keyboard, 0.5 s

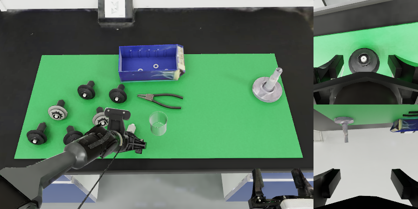R 288 672 183, -2 10 100, -100 -5 -1, 85. L -110 802 324, 13 92 37, -98 6 19, 85. Camera 849, -1 87 50, 100 1 0

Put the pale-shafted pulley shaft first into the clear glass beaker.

L> d2 f8 w3
